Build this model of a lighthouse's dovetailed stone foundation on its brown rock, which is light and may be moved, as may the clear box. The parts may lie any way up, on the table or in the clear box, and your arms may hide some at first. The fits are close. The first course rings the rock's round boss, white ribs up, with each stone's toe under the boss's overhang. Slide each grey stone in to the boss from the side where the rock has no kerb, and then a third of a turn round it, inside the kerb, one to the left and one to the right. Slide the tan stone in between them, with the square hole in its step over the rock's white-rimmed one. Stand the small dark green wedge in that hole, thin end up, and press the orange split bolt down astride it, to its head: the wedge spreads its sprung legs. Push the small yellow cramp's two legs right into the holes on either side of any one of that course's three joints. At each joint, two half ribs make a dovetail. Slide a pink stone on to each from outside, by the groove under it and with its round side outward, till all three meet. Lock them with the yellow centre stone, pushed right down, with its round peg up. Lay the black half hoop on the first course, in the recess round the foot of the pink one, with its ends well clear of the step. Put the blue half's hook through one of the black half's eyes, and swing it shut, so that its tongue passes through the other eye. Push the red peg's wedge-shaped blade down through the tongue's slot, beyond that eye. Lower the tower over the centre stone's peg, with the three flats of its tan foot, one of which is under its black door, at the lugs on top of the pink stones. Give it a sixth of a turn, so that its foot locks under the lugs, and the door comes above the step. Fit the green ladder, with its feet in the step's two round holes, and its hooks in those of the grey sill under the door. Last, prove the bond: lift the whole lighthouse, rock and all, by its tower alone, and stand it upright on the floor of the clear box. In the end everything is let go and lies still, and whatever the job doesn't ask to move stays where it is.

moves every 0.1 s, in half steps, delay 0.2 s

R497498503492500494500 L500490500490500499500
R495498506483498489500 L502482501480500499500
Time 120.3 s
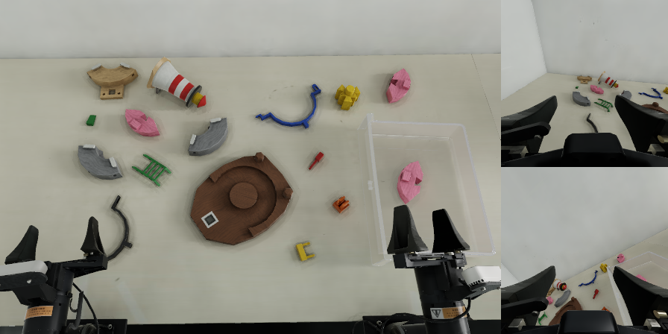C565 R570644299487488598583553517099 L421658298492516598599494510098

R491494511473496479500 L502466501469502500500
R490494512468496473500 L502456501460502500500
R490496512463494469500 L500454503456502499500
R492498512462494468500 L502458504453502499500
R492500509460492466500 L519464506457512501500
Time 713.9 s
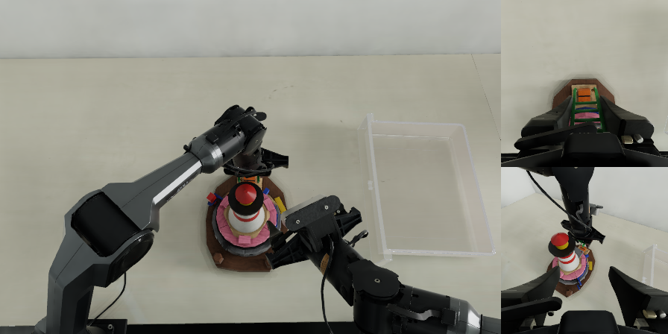C565 R519657302460565565586502551083 L502691336508599510599493493044

L497498495
L499492502507500498490
L500488506507498498490
L502484510508498497490
L502484510508500497490
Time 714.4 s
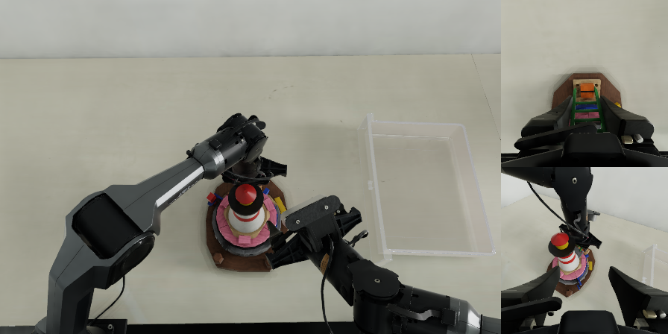C565 R519657302460565565586502551083 L501694333505600507600495493044

L502484510508500497490
L502484510508500497490
L502486510505500497490
L502492504
hold
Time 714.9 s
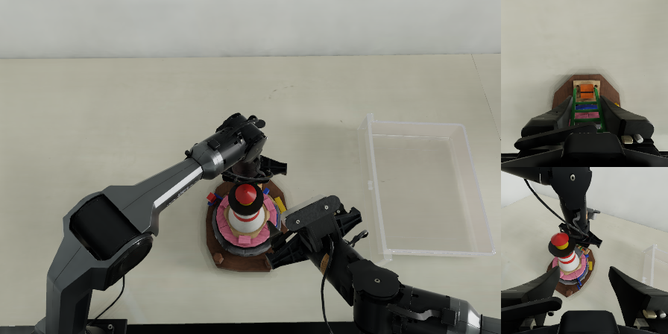C565 R519657302460565565586502551083 L501692334506599510600494493044

hold
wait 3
L500504500
L501510498
L503512500
L503514500
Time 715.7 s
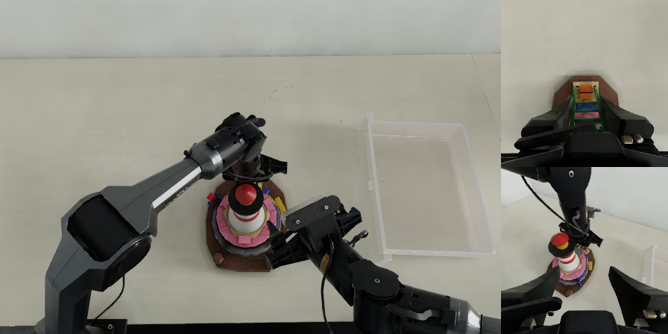C565 R519657302460565565586502551083 L501692334507599511600494493044

L504514498498498499490
L503516497
L503516497
L503514497
L503512497
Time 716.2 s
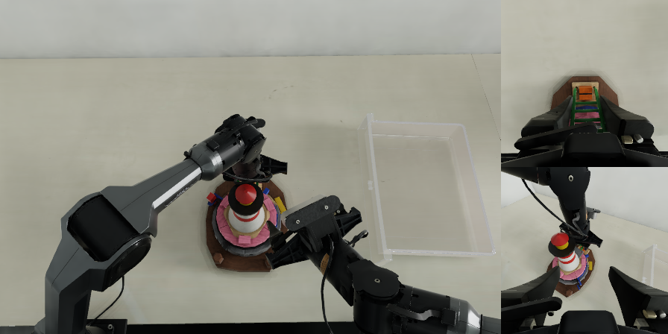C565 R519657302460565565586502551083 L502693334508599511600493494044

L501512496
L501512496
L501510496
L501508498
L501506498
hold
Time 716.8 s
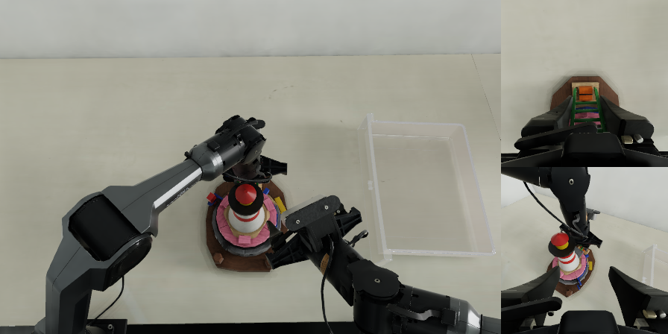C565 R519657302460565565586502551083 L502694334507599511600493494044

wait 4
L503500500500502503490
L502504501
L502508501
L499508502
L497508503
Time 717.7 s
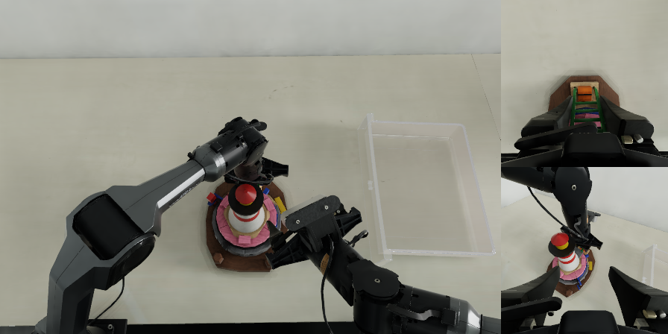C565 R519657302460565565586502551083 L502695333507599510600494493044

L497510503
L497512503
L497512503
L497510503
L497510503
L499510502
L499510502
L499508502
hold
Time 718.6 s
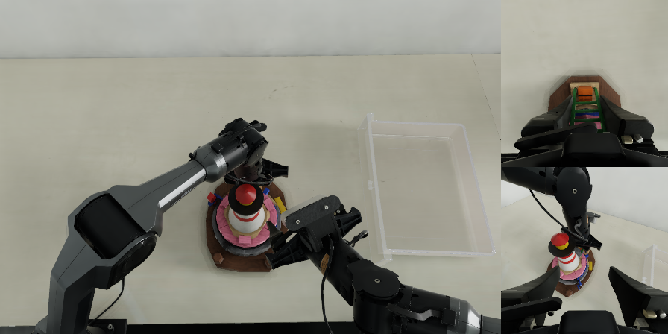C565 R519657302460565565586502551083 L502696334507599510600494493044

hold
L499502502500500500514
L499502502500500500514
L499500502500500500509
L497496500
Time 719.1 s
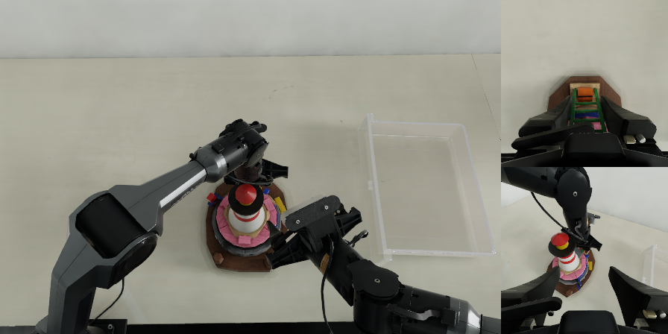C565 R519657302460565565586502551083 L502697334507599510600494493056

L497494500
L497496500
L497496500
L498496499
L498478496
L498458493
L497442497503500497500
L500430503505500494500
L495428506506502490500
L489430507505502488500
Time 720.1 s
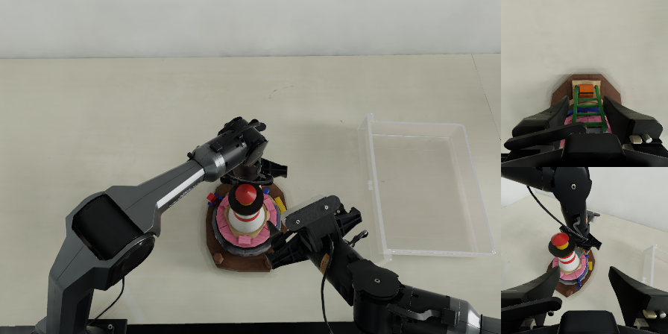C565 R519657302460565565586502551083 L502692333506599510600494494057

L477432509502504486500
L465438507499506483500
R485502503500500500505 L448442506496510480500
R466502505500500500505 L436448504494514476500
R462502507 L446458501494514479500
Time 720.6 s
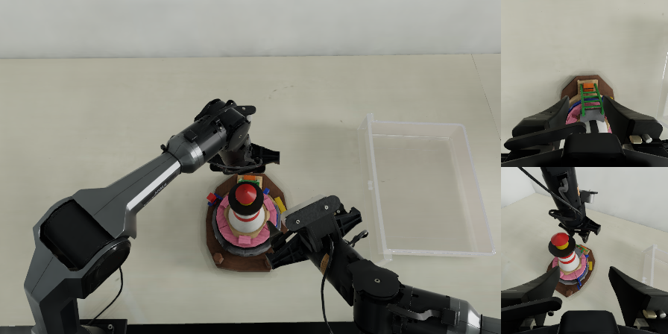C565 R518658302460565564586502551087 L494678335517598510598484490057

R453498509 L442464500497516476500
R444498510 L436468498498518472500
R451498508 L450474497498516475500
R453502512 L446480504503514471500
R453504518 L442484503506514468500
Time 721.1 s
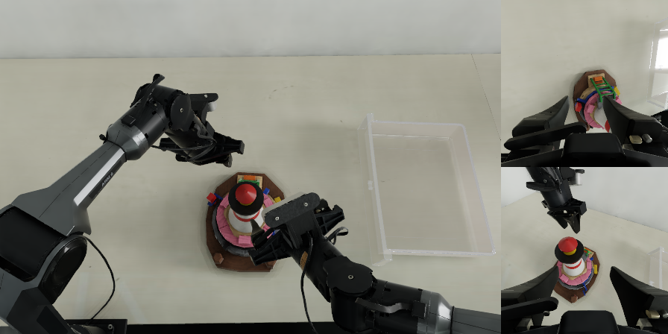C565 R510658304461566564586502551088 L482673335532595504594470482057

R463502516 L462488502506512474500
R466504518 L465498507509510477500
R471506522 L472506508511508478500
R472508523 L474510506511508478500
R480504517 L481504510509504484500
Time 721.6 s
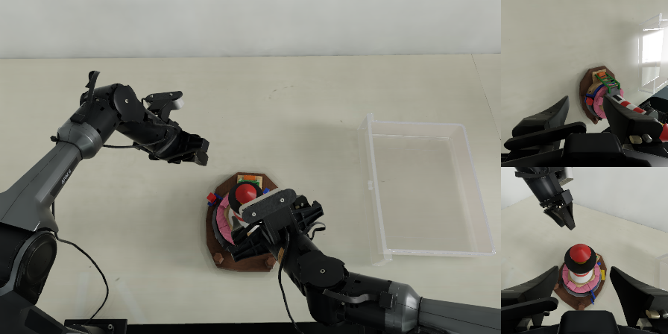C565 R503660306460566564585502552088 L472673335547588502586455474057

R488500514 L491506508508502488500
R494498510 L498508506505500491500
R496498507 L499514504504500493500
R496498507 L496514505
R496498507 L496516505
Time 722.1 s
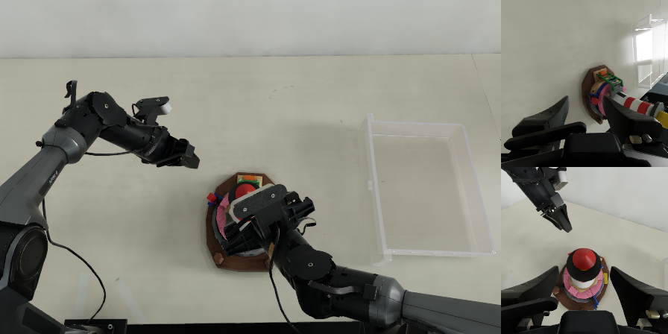C565 R501661308460566564585502552088 L469676335553584503581450471057

R498498506 L499518504
L499520504500500494500
L499518504
L499512504
L502506504
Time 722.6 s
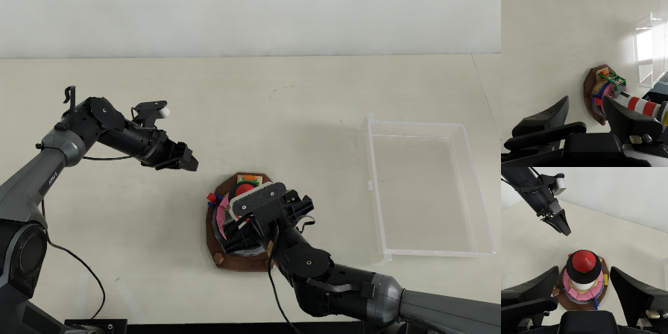C565 R500661308460565564586502551088 L468678335555584503580449470057

L502504504
L502504504
L502504504
hold
hold
